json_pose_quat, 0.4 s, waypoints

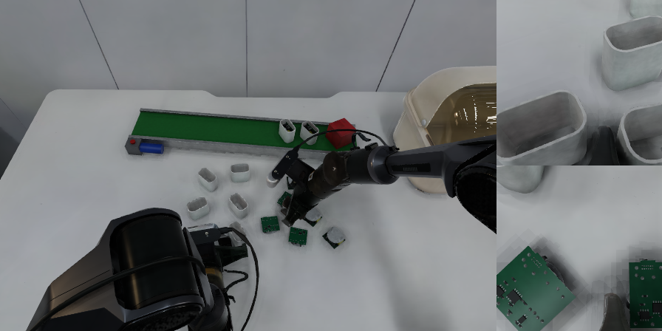R 345 -70 22, 19 30 -93, 82 -57 -1, 45. L 263 127 22, 83 17 -53, 20 -98 -1, 55. Camera -13 33 677, 58 0 -82, -1 -100 0
{"right": {"position": [0.345, -0.070, 0.022], "rotation": [0.091, -0.872, -0.454, -0.158], "gripper": 0.045}, "left": {"position": [0.263, 0.127, 0.022], "rotation": [0.053, -0.872, -0.085, -0.480], "gripper": 0.055}}

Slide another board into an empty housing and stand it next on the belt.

{"right": {"position": [0.345, -0.072, 0.020], "rotation": [0.089, -0.874, -0.452, -0.155], "gripper": 0.000}, "left": {"position": [0.261, 0.129, 0.017], "rotation": [0.059, -0.876, -0.076, -0.473], "gripper": 0.013}}
